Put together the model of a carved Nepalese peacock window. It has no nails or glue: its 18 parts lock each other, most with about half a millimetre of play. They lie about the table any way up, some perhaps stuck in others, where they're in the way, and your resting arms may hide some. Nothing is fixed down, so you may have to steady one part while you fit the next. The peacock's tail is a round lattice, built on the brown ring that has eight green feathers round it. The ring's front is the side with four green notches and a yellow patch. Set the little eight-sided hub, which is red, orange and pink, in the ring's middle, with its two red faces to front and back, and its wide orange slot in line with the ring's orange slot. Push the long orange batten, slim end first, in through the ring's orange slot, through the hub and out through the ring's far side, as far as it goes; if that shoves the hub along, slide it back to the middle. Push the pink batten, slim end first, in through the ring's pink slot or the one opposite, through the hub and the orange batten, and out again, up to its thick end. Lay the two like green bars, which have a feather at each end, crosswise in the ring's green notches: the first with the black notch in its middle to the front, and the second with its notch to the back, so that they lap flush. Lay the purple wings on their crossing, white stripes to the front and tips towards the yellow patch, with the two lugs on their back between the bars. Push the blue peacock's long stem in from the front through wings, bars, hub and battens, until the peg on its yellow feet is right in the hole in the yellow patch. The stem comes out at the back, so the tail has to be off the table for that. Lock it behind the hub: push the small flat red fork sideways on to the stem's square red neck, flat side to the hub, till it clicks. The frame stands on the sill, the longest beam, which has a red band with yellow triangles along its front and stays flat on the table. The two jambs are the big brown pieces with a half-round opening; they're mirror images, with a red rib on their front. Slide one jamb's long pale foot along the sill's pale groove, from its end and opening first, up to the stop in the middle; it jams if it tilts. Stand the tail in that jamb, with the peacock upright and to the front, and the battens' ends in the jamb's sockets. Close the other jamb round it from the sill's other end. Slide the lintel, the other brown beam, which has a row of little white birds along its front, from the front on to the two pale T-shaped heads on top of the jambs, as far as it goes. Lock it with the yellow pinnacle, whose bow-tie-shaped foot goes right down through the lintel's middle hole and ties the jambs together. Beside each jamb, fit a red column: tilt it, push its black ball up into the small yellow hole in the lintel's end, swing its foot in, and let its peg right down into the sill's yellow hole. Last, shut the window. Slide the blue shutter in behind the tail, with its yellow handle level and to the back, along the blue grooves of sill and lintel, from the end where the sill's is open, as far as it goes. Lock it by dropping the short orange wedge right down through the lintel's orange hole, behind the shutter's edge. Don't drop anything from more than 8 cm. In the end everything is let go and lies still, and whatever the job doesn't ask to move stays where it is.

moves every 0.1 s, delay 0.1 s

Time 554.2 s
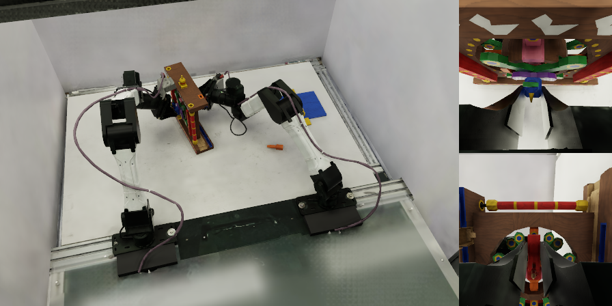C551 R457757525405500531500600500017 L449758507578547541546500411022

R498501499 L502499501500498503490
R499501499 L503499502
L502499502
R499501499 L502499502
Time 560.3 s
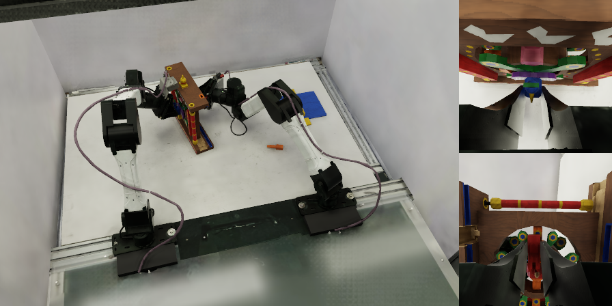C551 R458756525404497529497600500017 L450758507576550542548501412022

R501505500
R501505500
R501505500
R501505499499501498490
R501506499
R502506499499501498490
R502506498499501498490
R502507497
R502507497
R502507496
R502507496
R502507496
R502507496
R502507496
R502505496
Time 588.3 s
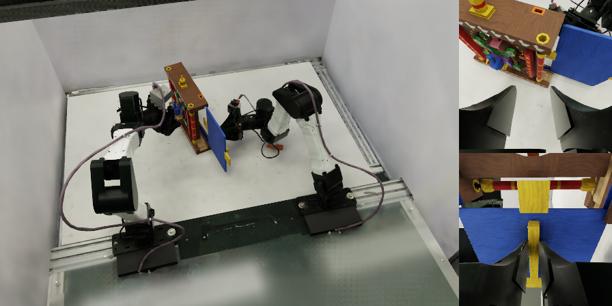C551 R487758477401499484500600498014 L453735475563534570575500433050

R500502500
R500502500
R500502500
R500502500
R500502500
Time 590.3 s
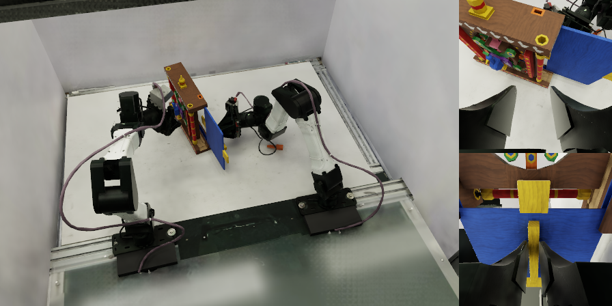C551 R485758480401500483501600499014 L453735475563534570575500433050

R499501504
R499501503
R499501503
R499501503
R499501503
R499501503
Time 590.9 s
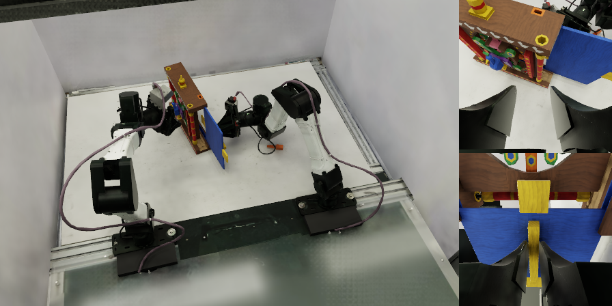C551 R484758480402500483501600499014 L453735475563534570575500433050

R499501503
R500501502
hold
hold
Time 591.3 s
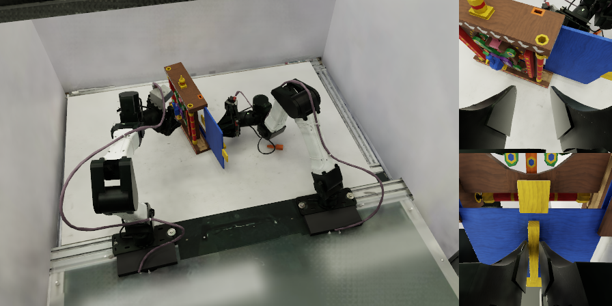C551 R484758481402500482500600499014 L453735475563534570575500433050

hold
R496501508
R493501515
R489501522
R489501524
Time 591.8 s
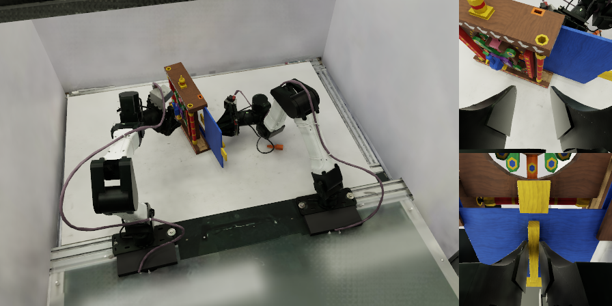C551 R482758484401499483499600500014 L453735475563534570575500433050

R493501518
R494501515
R496501513
R496500513
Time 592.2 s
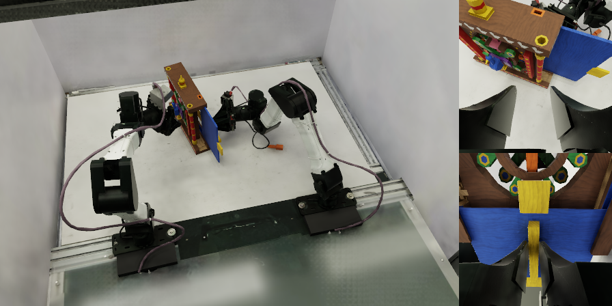C551 R480758489401499483499600499014 L453735475563534570575500433050

R497501511
R498501509500499499490
R498501509
R498500509
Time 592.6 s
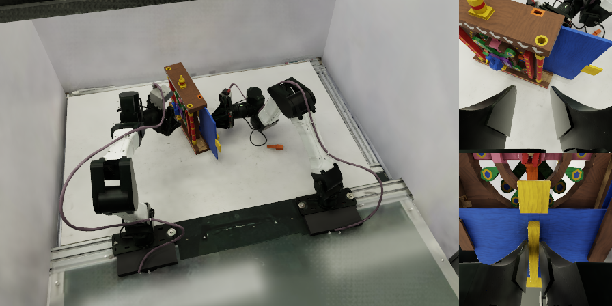C551 R478758492401499484499600499014 L453735475563534570575500433050

R497500509
R498500507
R500500505
R501500502
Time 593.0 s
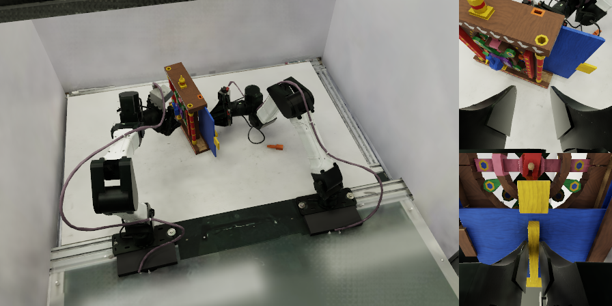C551 R477758495401499484499600499014 L453735475563534570575500433050

hold
R502500500
R502500500
R502500500
R502500500
R502500499
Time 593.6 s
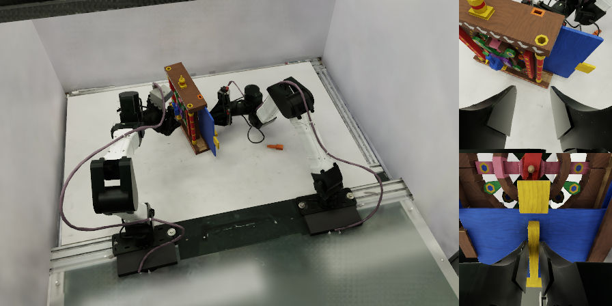C551 R477758495401499484500600499014 L453735475563534570575500433050

R502500499
R502500499
R502500499
R502500499
R502500499
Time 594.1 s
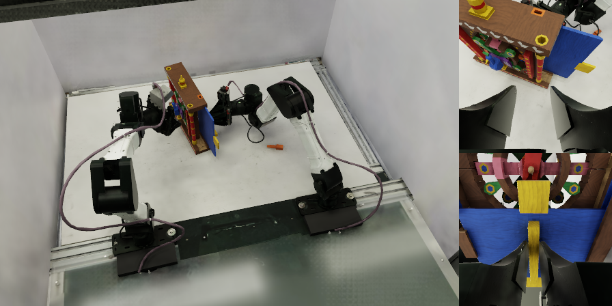C551 R477758495401500483500600499014 L453735475563534570575500433050

R499500506
R495500513
R491500520
R488500527
R487500530
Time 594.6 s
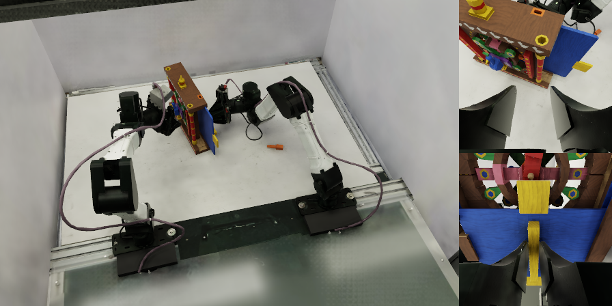C551 R475758498402500481501600500014 L453735475563534570575500433050

R487500529
R487500528
R487500527
R488500526
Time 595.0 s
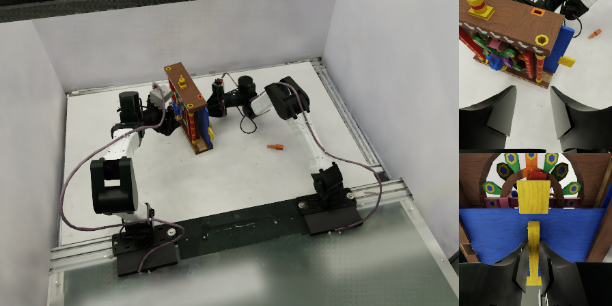C551 R471758507402500482500600500014 L453735475563534570575500433050

R488500525
R488500525
R489500523
R492500517
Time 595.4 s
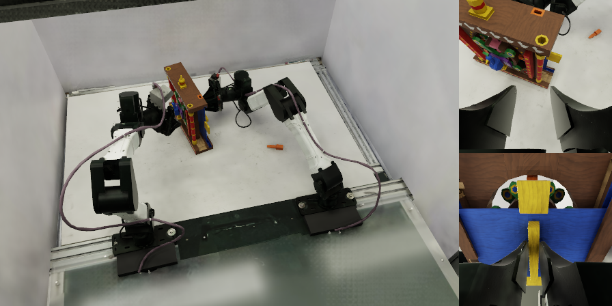C551 R468758514402500482500600500014 L453735475563534570575500433050

R494500513
R494500512499502501490
R495500511
R495500510
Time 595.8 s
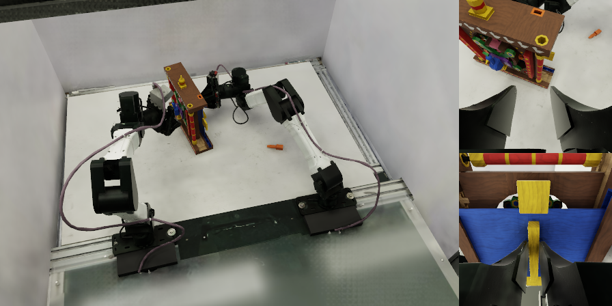C551 R466758518402501482501600500014 L453735475563534570575500433050

R496500508
R496500509
R496500509
R495500509
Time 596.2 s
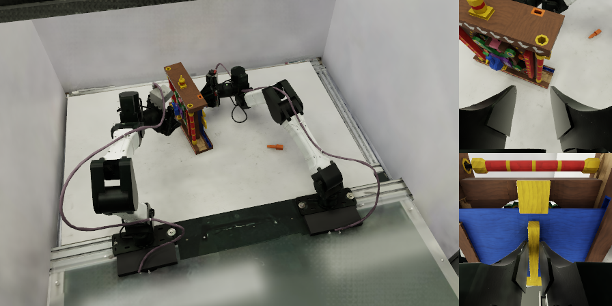C551 R465758520402500482501600500014 L453735475563534570575500433050

R495500508
R496500508
R496500508
R496500507
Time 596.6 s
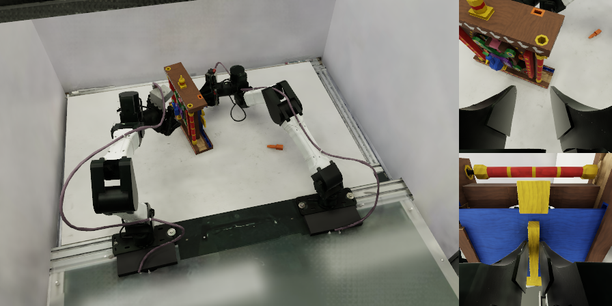C551 R464758521402500482501600500014 L453735475563534570575500433050

R497500505
R498500504
R498500503
R498500503
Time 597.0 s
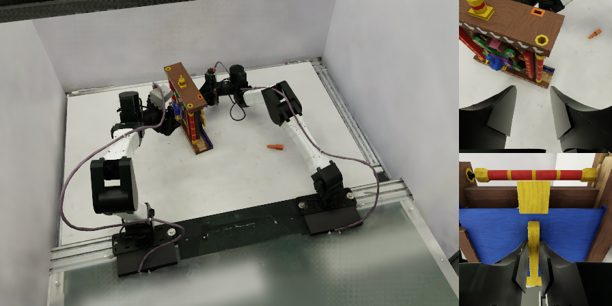C551 R464758522402500482501600500014 L453735475563534570575500433050

R498500503
R498500503
R498500503
R498500503
R498500502
R498500502
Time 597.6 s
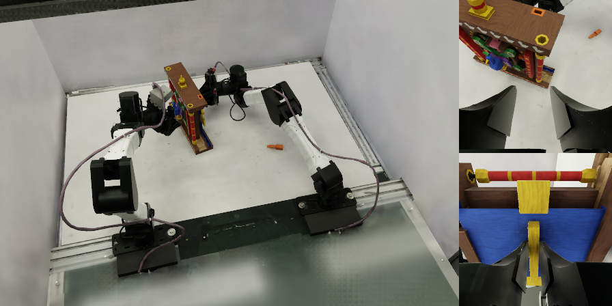C551 R464758522402500482500600499014 L453735475563534570575500433050

R498500502
R498500502
R498500502
R498500502
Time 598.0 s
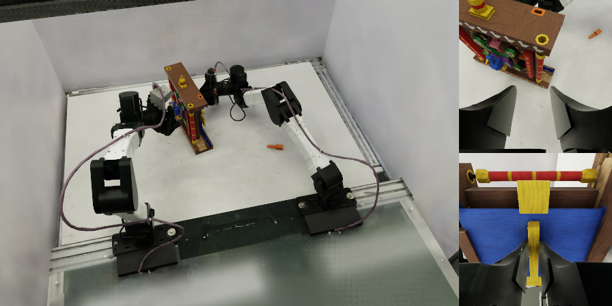C551 R464758522402500482500600499014 L453735475563534570575500433050

R498500502
R498500502
R499500501
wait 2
R501500500500500500490
R501500500500500500518
R501500500500500500518
R501500500500500500517
R503501493500495500500
R504500489500493500500
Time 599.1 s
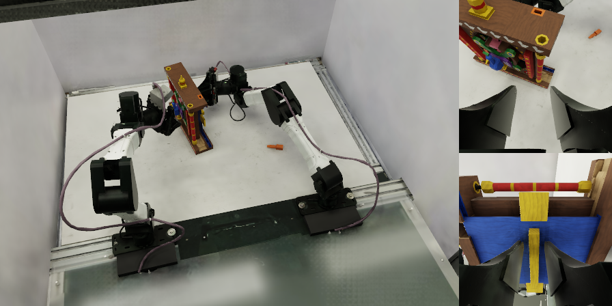C551 R463758525401499489500600499031 L453735475563534570575500433050

R504500489500493500500
R504499489500493500500
R504499490500494500500
R503499492500495500500
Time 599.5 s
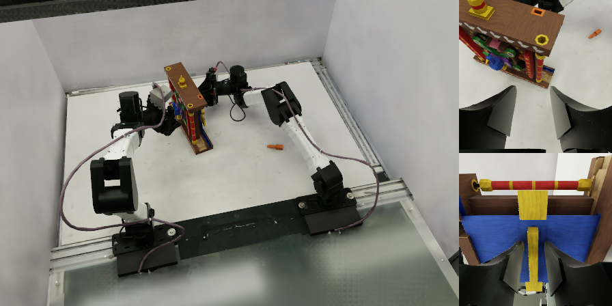C551 R463758524401499487500600499031 L453735475563534570575500433050

R502500495500497500500
R501500498
hold
hold
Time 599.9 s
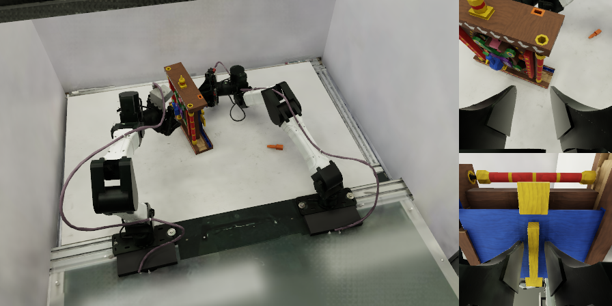C551 R464758522402499482499600499031 L453735475563534570575500433050

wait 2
R510500502
R520500502500499500500
R534497506497501498500
R545490511495503497500
R550476519485512493510
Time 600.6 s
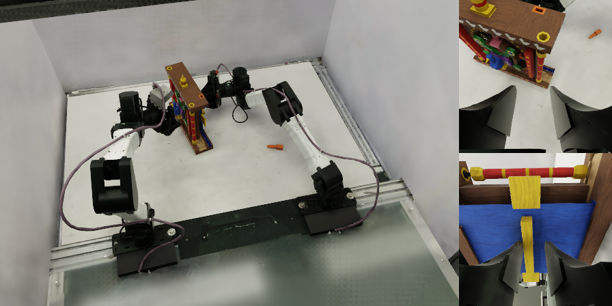C551 R468760523402500482501600497032 L453735475563534570575500433050

R552465528477520489510
R545457527470527485508
R538454524468530483500
R537468515465532480500
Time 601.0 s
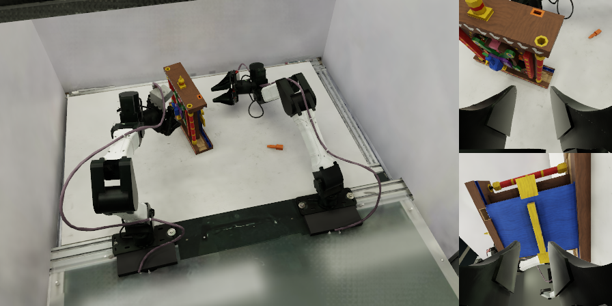C551 R485753530401510502509595471041 L453735475563534570575500433050

R541487508462533478500
R550508498459534475500
R557519491458535473500
R564526477459534471500
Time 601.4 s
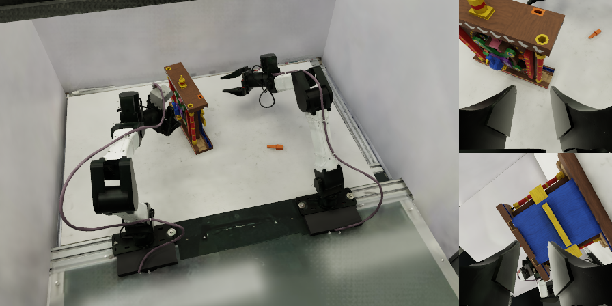C551 R497750531409534524513577438041 L453735475563534570575500433050

R567528467460533470500
R569531454463530469500
R570534447464528469500
R570537439466525470500
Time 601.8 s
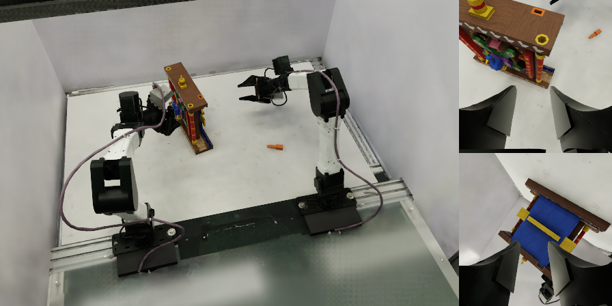C551 R512754523427561531509553416041 L453735475563534570575500433050

R569538434467523470500
R568538430469521471500
R566536427470519471500
R563536425472516472500
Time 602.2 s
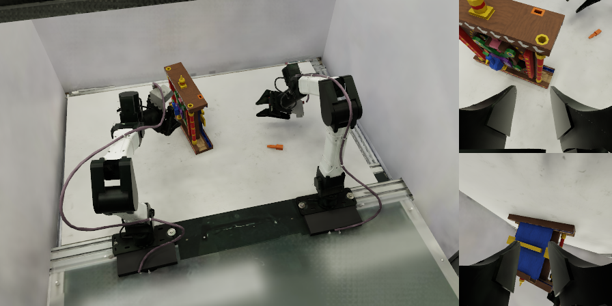C551 R529762507451584524500528404041 L453735475563534570575500433050

R561535425473515473500
R551538434477512477500
R543540443480510480500
R529537460486506486500
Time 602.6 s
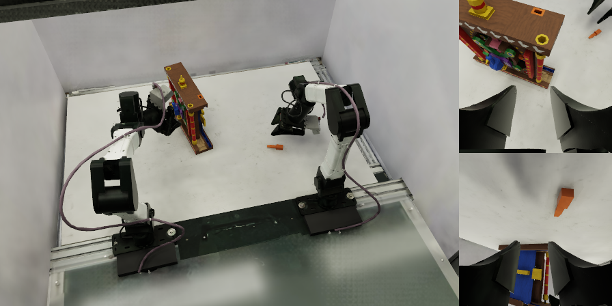C551 R543771491472595511492509401041 L453735475563534570575500433050

R519532474490504490500
R512520484494503494500
R509514489495502495500
R508510489496502496500
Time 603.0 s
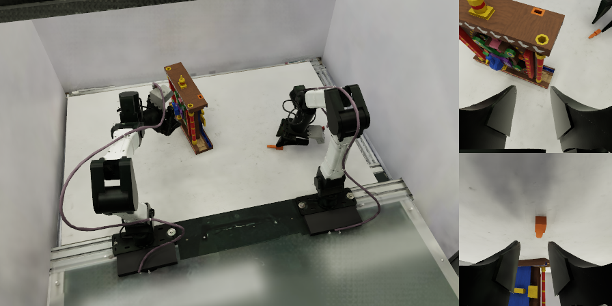C551 R547778485479597506489504401041 L453735475563534570575500433050

R508509488495501496500
R508509487495501496500
R509509486494501496500
R508508487494501496500
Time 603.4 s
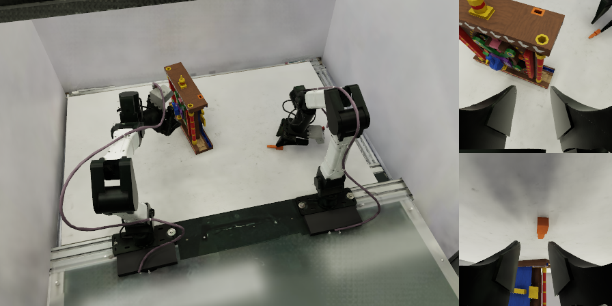C551 R547779485480598506489504401041 L453735475563534570575500433050

R506506490495501497500
R504504492496501498500
R503502494497501499500
R502501496
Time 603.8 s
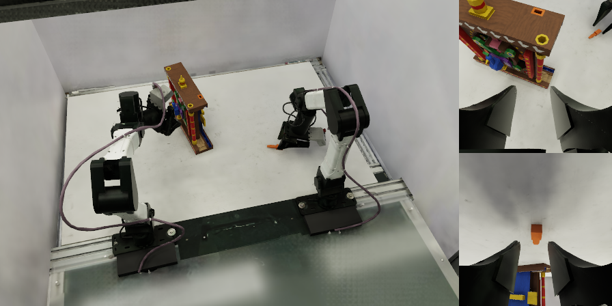C551 R549781483482598503488501401041 L453735475563534570575500433050

hold
hold
hold
hold
